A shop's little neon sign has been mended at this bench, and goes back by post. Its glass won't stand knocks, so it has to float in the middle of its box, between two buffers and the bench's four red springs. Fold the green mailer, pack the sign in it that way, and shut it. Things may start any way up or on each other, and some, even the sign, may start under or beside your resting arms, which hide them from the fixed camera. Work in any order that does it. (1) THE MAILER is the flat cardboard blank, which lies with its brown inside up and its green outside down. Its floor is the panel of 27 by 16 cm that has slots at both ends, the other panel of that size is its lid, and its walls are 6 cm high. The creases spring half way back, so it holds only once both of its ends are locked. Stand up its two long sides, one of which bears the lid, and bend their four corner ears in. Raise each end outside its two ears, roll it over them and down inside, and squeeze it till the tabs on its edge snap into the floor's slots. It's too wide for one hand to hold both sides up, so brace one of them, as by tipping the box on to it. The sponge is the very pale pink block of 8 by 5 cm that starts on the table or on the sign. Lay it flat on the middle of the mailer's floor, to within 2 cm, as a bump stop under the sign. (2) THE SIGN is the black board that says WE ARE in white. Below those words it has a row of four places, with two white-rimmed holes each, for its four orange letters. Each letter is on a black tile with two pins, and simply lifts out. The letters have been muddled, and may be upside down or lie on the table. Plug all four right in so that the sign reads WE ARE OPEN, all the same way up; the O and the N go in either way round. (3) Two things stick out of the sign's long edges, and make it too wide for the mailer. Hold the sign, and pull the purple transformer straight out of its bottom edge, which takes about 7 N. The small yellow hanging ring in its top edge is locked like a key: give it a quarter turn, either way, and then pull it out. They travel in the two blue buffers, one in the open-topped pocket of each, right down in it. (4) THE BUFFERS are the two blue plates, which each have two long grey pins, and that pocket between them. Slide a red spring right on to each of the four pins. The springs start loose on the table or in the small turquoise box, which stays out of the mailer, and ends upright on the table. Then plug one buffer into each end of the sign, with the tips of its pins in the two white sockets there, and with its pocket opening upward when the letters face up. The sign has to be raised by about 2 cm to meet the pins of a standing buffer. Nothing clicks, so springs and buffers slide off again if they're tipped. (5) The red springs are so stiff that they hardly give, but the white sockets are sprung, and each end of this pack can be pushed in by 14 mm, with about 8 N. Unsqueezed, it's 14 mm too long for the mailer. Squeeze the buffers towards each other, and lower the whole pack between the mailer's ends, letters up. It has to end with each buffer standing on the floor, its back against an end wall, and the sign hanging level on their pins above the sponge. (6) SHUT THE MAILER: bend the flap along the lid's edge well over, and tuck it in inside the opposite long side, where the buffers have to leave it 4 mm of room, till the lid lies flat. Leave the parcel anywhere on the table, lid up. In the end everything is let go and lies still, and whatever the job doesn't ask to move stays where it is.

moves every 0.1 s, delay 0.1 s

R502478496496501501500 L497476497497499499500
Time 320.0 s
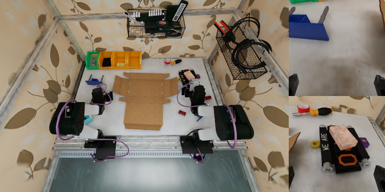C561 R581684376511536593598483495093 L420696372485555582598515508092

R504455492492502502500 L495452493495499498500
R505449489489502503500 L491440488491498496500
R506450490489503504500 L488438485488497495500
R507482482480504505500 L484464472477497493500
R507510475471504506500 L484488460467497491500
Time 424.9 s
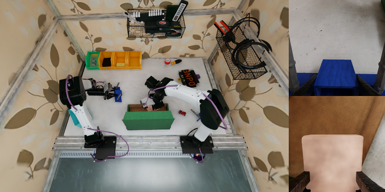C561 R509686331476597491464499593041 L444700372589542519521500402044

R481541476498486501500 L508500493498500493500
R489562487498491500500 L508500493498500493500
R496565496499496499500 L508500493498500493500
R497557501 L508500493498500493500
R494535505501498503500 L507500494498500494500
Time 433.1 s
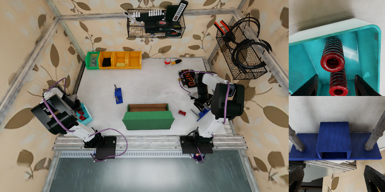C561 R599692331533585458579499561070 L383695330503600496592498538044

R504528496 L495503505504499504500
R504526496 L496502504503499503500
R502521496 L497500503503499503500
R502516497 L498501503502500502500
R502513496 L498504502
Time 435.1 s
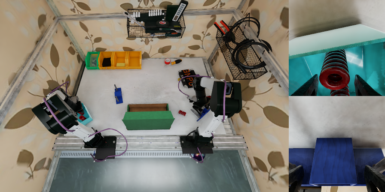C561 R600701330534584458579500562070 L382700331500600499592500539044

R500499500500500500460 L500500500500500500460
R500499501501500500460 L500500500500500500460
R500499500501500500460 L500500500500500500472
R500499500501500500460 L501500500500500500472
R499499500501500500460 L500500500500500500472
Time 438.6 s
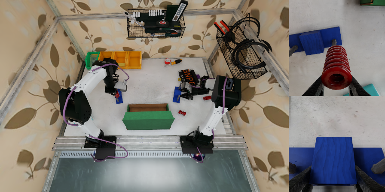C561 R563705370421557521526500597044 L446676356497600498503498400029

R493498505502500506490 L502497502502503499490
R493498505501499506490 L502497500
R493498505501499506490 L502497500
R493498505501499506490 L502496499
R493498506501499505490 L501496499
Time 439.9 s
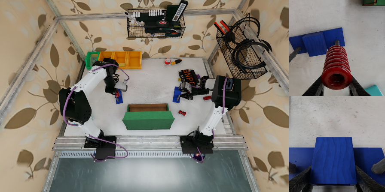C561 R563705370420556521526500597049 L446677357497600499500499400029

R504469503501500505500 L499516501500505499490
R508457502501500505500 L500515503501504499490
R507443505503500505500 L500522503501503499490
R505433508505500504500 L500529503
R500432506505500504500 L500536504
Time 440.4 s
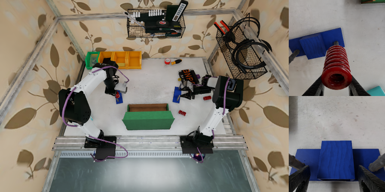C561 R565698369420556520525502597055 L446678357498600501496501400029

R498439493503501503500 L500547504
R498447480501503502500 L500557504496501500490
R498460481500503502500 L500555506496501500490
R500476471498505500500 L500561506496500501490
R501492464496506499500 L500569506495500501490
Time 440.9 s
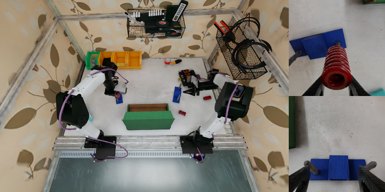C561 R566681365421557524526496596055 L446679356500600505495505400029

R502502458494507498500 L499575506495500501490
R502498473497506499505 L499574506494500502490
R501493490500504500505 L497573505494500503490
R500493501500503502500 L495572505494500504490
R499495503500502503500 L492571505494500506490
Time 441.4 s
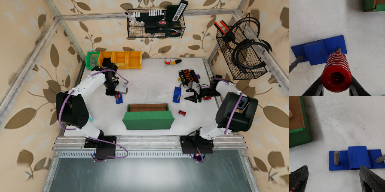C561 R567681353426562525531498595059 L448680357505600506495506400029

R500501490499504502500 L490569505494499507490
R501507477499506500500 L486566505494499508490
R502512467499507498500 L487545502495499507490
R504511467500508496500 L497501513506500501490
R500500500500500500500 L500500500500500500490
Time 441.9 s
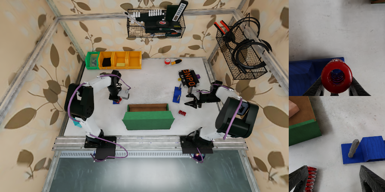C561 R567686344428565525535502594059 L447699355500600495495495400028

R500500500500500500500 L500500500
R499497508
R499496503
R498494503502500502500
R497493503502500502500
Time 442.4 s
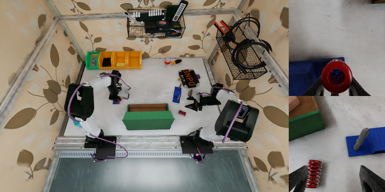C561 R568688341430567525536503593059 L447699356500600495495495400028

R497493503502500503500
R497493503503500503500
R497493504502500503500
R496493504502500503500
R496493504503500503500
R497493504503500503500
R497493504502500503500
R497493504503500503500
R496493504503500503500
R497493504503500503500
R496493504503500503500
R497492505503500503500
R496492504503500503500
R497492505503500503500
R497492505503500503500
R497493505503500503500
R497495503502500502500
R499498501501500501500
R500500500500500500500
hold
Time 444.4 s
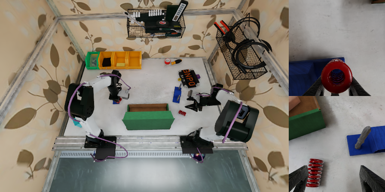C561 R568688341431568524536504593059 L447699356500600495495495400028

R498497502
R497496503
R497495503502500502500
R497494504502500503500
R497494504502500503500
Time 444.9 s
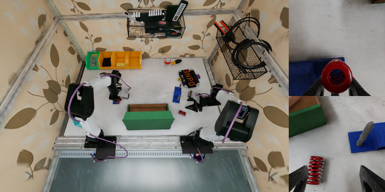C561 R568689340432570523536504593059 L447699356500600495495495400028

R497494504502500503500
R497494504502500503500
R497494504502500503500
R497494504502500503500
R497494504502500503500
R497494504502500503500
R497494504502500503500
R497494504502500503500
R497502497502502502500 L500485500
R497510489503504501500 L500470500
R497516484502505500500 L500461500
R498520481502506499500 L500453498
R501521484503507498500 L499448493
R502521486503507498500 L499448491
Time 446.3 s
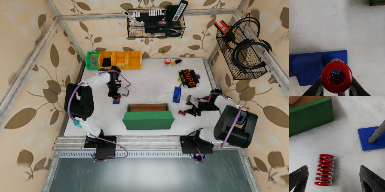C561 R566694334433569526538503592059 L447691358500600495495495400028

R501523487502507498500 L496447491502502500490
R502523490502506497500 L494453490501503500490
R502522493502506497500 L493460489501504500490
R501521498501504497500 L488471491502508501490
R501519504502503497500 L485481492503511501490
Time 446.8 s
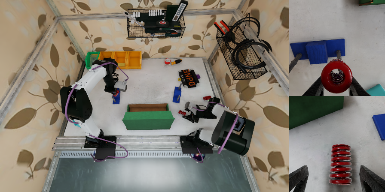C561 R565702327435569530543502590059 L446676358500600496493496400028

R501518506501502498500 L483487493503513501490
R500517505 L485490495504512501490
R500513503 L490495494503510501490
R501508502 L494499494503508501490
R501506501 L495503494502506501490
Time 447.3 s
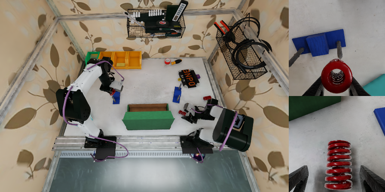C561 R565706328436569533545499589059 L441674358500600497482497402028

R501506500 L495505496503505501490
R500506499 L496504498504504501490
R500505498 L497501499504503501490
R500505498 L499498500505502501490
R500505497 L499496499505501500490
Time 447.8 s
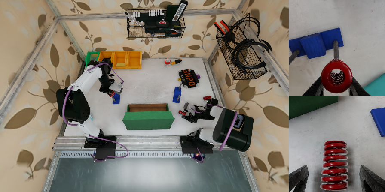C561 R565706329436569534545498589059 L440676357499600496478496403028

R500505497 L499496498504501500490
R500506497497501499500 L499495497504501500490
R500506497 L500495498503501500490
R500505497 L500495498503501500490
R500505497 L500495498503500500490
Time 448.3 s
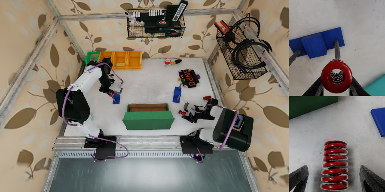C561 R565706329436569534545498589059 L439677357499600497477497403028

R500506497 L500495498503500500490
R500506497 L500495498503500500490
R500505497 L500495498503500500490
R500505497 L500495498503500500490
R500506497 L500496498503500500490
R500506497 L500497498
R500506497
R500505497
R500505497 L500502499
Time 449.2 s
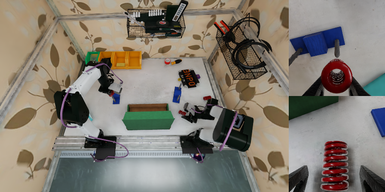C561 R565706329436569534545498589059 L439675357499600499477499403028

R501505498 L500502499
R501505498 L500502499
R501505499 L500502499
R501505498 L500502499
R501505498 L500502499
R502505498
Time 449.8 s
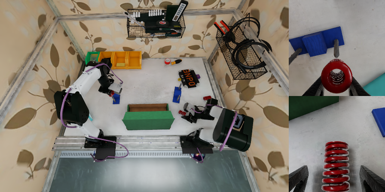C561 R565706329436569533545499589059 L439675356499600499477499403028

R502505498
R502504498
R501504498
R501504498
R502504498
R502505498
R502505498
R502504498
R501504498
R501504498
R502504498
R502504498
R502504498
R502504498
R502504498
R501504498
R501504499
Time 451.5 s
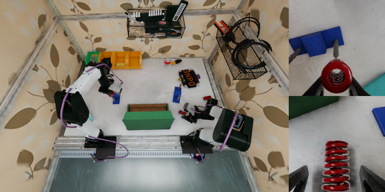C561 R565706329436570533545499589059 L439675356499600499477499403028

R500503499
R500502500
hold
hold
R500501500500500500460 L501506500
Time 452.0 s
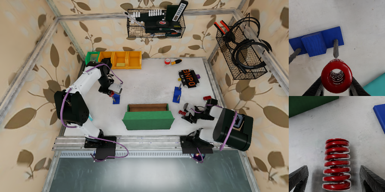C561 R565707329437570533546500589059 L439675356499600499477499403028

R500501500500500500460 L501513501501500499490
R500501499500500500460 L501519501
R500501499500500500472 L501521503
R500501499500500500472 L503525506503500498490
R500501499500500500472 L502535506
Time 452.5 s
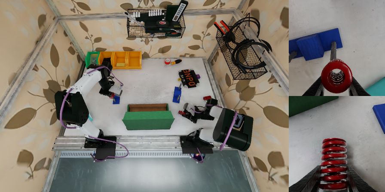C561 R565707329437570533546499589029 L439679355499600499477499403028

L501543507
L500543506
L501538506
L501538506
L500542506497500501490
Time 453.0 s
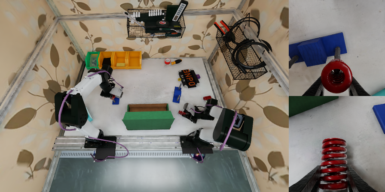C561 R565707329437570533546499589029 L440684355501600503477503403028

L500545507497500501490
L500547508497500501490
L501548508497500501490
L500551508497500501490
L500551508497500501490
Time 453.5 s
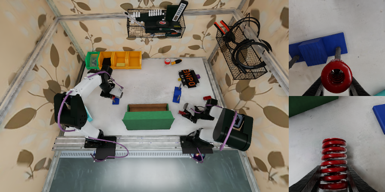C561 R565707329437570533546499589029 L440684355501600504477505403028

L500554508496500501490
L500556508496500501490
L500556508496500501490
L500556508496500501490
L500556508496500501490
L500556508496500501490
L500556508496500501490
L500556508496500501490
L500556508496500501490
L500556508496500501490
L501556508496500501490
L501556508496500501490
L500556508496500501490
L500556508496500501490
L500556508496500501490
R500500500 L500500500500500500490
hold
L500497500
L499502499
L499502499
L499501500
L500500500500500500490
L500500501
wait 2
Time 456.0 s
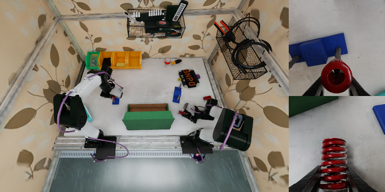C561 R565707329437570533546499589029 L440684355502600505477506403028

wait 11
R500477504499498497490 L497498501497501502490
R500455508499496493490 L494495503494502503490
R500433521497490483490 L494501504495502503490
R501416536498485476490 L496509503496502502490
R500419542495482469490 L497517499
R501431538491483465490 L497523499
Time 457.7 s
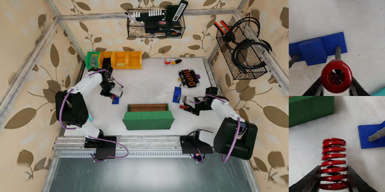C561 R565689337447581525532492594029 L439683356500600502476502403028

R504455533490484461490 L497529498
R507470532492483459490 L497535498
R511480535496482457490 L497542498497501500490
R513481540500480455490 L498548498496501500490
R514479546505478454490 L498553500496501501490
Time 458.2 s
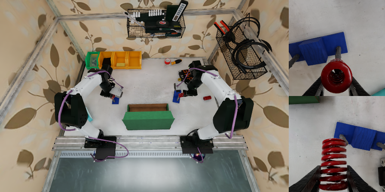C561 R564676353488599505501496600029 L439684356500600505476505403028

R513477549508475454490 L498556501496501501490
R513475551511474454490 L498556501495501501490
R513473553512474454490 L498556501495501501490
R513471556514474454490 L498556501495501501490
R512469558516473454490 L498556501495501501490
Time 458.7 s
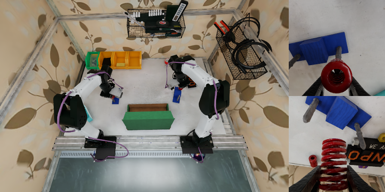C561 R565675370538592512468501595029 L439684356500600507476507403028

R511483546514481467490 L498556501494501501490
R508496536513488479490 L498556501494501501490
R505503525511494490490 L498556501494501501490
R503507517509497495490 L498556501494501501490
R501502514508498497490 L498556501494501501490
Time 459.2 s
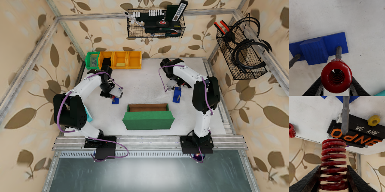C561 R568676380561574527451508587029 L439684356500600507476507403028

R500495514508499499490 L498556501494501501490
R499490512507499499490 L498556501494501501490
R500489511507499499490 L498556501494501501490
R500489509506499499490 L498555501494501501490
R500489509506499499490 L498555501494501501490
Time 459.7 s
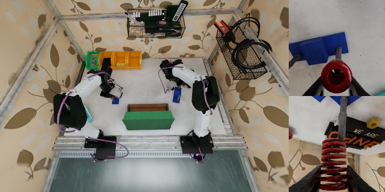C561 R568679381561574529450508587029 L439684356500600507476507403028

R500489509506499499490 L498555501494501501490
R500489509506499499490 L498555501494501501490
R500489509506499499490 L498555501494501501490
R500489509506499499490 L498556501494501501490
R500489508506499499490 L498555501494501501490
R500490508505500499490 L498555501494501501490
R500491506504500500490 L498555501494501501490
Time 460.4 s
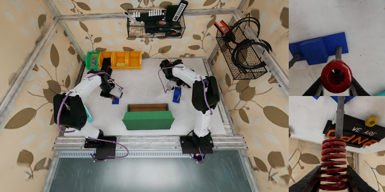C561 R568678382562572530450506586029 L439684356500600507476507403028

R500492504504500500490 L498555501494501501490
R500492504503500500490 L498555501494501501490
R500492504503500500490 L498555501494501501490
R500492504503500500490 L498555501494501501490
R500492504503500500490 L498555501494501501490
R500492504503500500490 L498555501494501501490
R500492504503500501490 L498555501494501501490
R499492503503500501490 L498555501494501501490
R499493503503500501490 L498555501494501501490
R499493503503500501490 L498555501494501501490
R499493503503500501490 L498555501494501501490
R500500500500500500490 L500500500500500500490
hold
L500502500
L500507499
L500505499
L500502500500500500490
L500500500
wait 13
R500506500 L497498501496501501490
R500511501502501501490 L494495502492502501490
R501519502 L495502503493502501490
R500525502 L496509502495502501490
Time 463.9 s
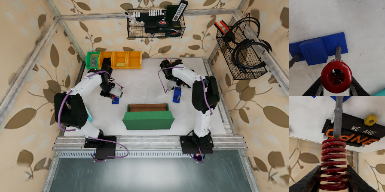C561 R568679383562572531450506586030 L439683357500600504475504403028

R500529503 L497516499
R499533503 L497522499
R499536503 L497529497
R499534504 L497534497
R499525504503501501490 L497535498497501500490
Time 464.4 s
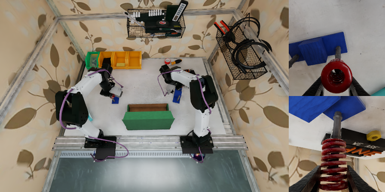C561 R568690382562572531450506586030 L439683357500600504475504403028

R499522503503501501490 L497539498496501500490
R499519503503501501490 L497542499495501500490
R499519503 L498543500495501500490
R499518503 L498543500495501500490
R500513502 L498543500495501500490
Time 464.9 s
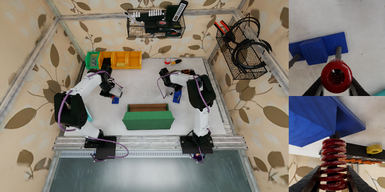C561 R568697383562571532450505586030 L439684357500600506475506403028

R500508502 L498545500495501500490
R500504501 L498548500495501500490
R500504501 L498551501495501500490
R501504500 L498554501495501500490
R501504500 L498555500495501500490
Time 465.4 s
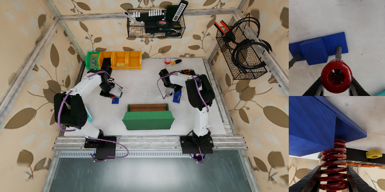C561 R568699383562571532450505586030 L439684357500600506474506404028

R501503500 L498555501495501500490
R501503500 L498555501494501500490
R501503500 L498555501494501500490
R501503500 L498555501494501501490
R501503500 L498555501494501501490
R501503500 L498555501494501501490
R501503500 L498555501494501501490
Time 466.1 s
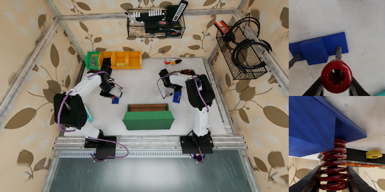C561 R568699383562571532450504586030 L439684357500600507474507404028

R501503500 L498555501494501500490
R501502500 L498555501494501500490
L498555501494501501490
L498555501494501501490
L498555501494501501490
L498555501494501501490
R500500500 L500500500500500500490
hold
L500497500
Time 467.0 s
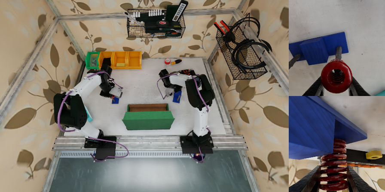C561 R568700383562571533450504587030 L439684357500600507474507404028

hold
hold
L500501501500500500490
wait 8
R500500500
hold
hold
hold
hold
hold
R500500500500500500516 L497498501496501500490
R500500500500500500516 L494495501492502501490
R500478500500500500515 L495502501493502501490
R500456500 L495509500496502501490
R502439499503503501500 L496515498
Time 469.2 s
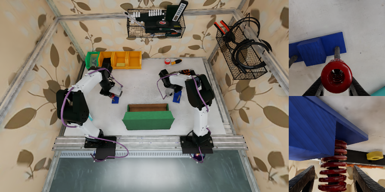C561 R568699383563571532450505587044 L438684358499600501474501404028

R504427497506506503500 L497521498
R512440490516517508500 L497527498
R519456484523528512500 L497534499
R525476480529537515500 L497540499
R526488479532541516500 L498545500
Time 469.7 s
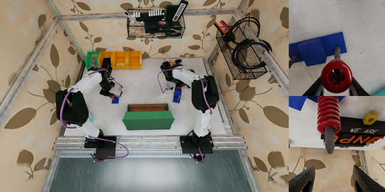C561 R570683384563571532465489593044 L438684357500600503473502404028

R526495477534543516500 L498550501
R524495479537544517500 L498555501
R523492482541545517516 L498554501
R523491485543546517516 L498554501497500500490
R522492487544546517511 L498554501497500500490
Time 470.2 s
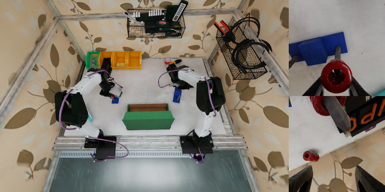C561 R580684376567571523516456588054 L438684357500600505473504404028

R521493488545546516500 L498554501497500500490
R521495488545546515500 L498554501496500500490
R520496488545546515500 L497554501496500500490
R521498488546546514500 L497554501496500501490
R521499488546546514500 L497554501496500501490
